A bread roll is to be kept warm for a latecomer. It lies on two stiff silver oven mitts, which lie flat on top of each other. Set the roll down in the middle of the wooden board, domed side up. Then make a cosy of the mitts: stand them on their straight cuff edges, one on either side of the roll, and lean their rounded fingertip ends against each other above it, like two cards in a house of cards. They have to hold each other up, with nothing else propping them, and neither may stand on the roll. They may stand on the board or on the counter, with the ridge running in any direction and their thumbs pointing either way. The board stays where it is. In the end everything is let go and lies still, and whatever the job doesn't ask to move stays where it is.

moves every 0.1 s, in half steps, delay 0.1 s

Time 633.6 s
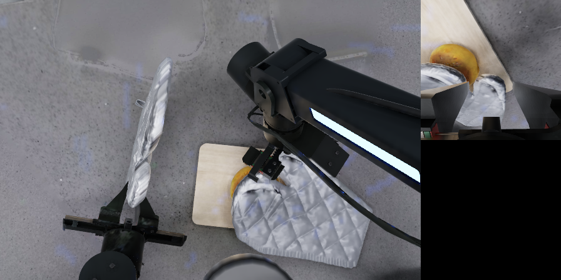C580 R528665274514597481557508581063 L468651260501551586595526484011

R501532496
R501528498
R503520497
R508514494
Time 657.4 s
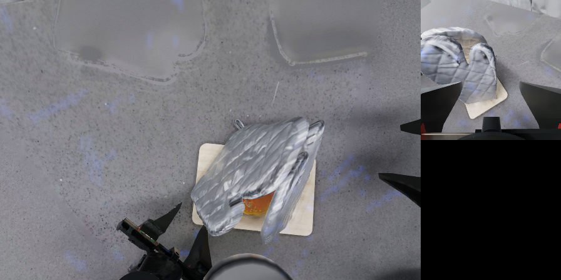C580 R557624269426560528552527581083 L490656247537559571574528438051

L442500507491516504500
L450490518493514504500
L457488520493512502500
L478498505494508500500
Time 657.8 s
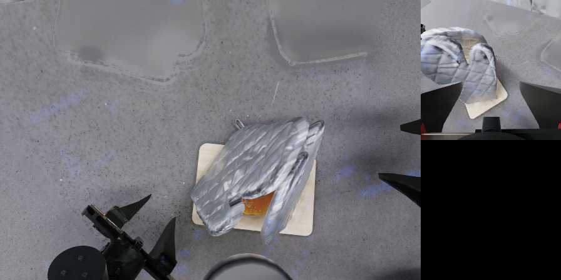C580 R557624269426560528552527581083 L477654251540564566569527433051

L484498504494506500500
L481494509496506501500
L478492513
L484494506496504501500
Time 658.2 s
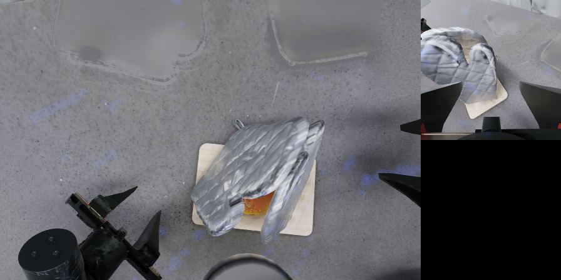C580 R557624269426560528552527581083 L473653253540565564567527431051

L488496505
L491496504
L491498504
L491498504496504499500
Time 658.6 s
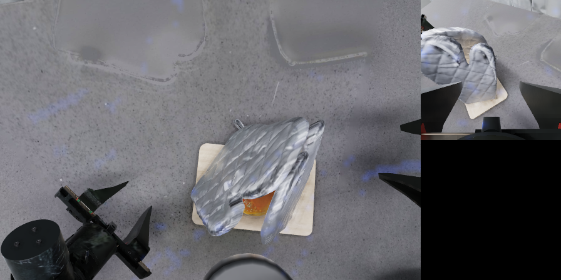C580 R557624269426560528552527581083 L470652255540566563567526430051

L493496504
L495498503
hold
hold
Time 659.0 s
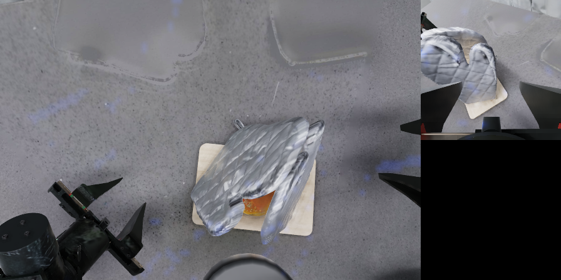C580 R557624269426560528552527581083 L468651256541567562566526429051

hold
hold
hold
hold
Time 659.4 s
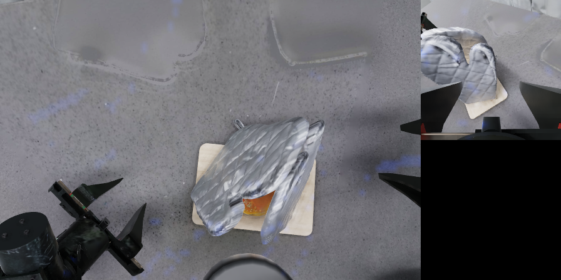C580 R557624269426560528552527581083 L468651256541567562566525429051

hold
hold
hold
hold
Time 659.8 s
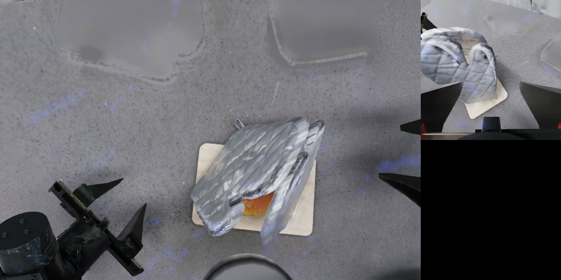C580 R557624269426560528552527581083 L468651256542567562565525429051

hold
hold
hold
hold
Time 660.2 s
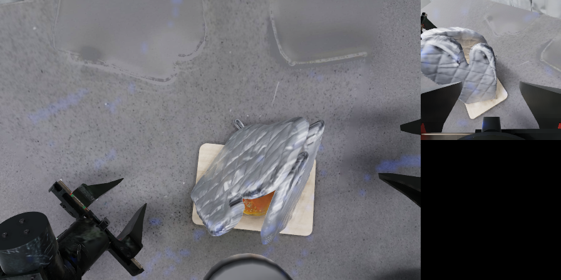C580 R557624269426560528552527581083 L468651256542567562565525429051

hold
hold
hold
hold
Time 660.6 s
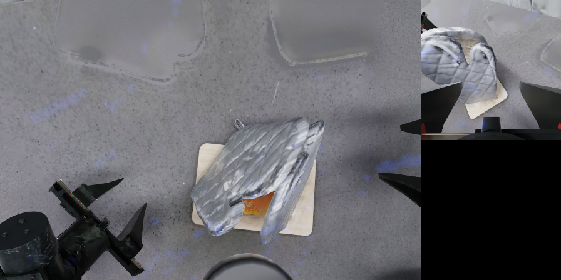C580 R557624269426560528552527581083 L468651256542567562565525429051

done
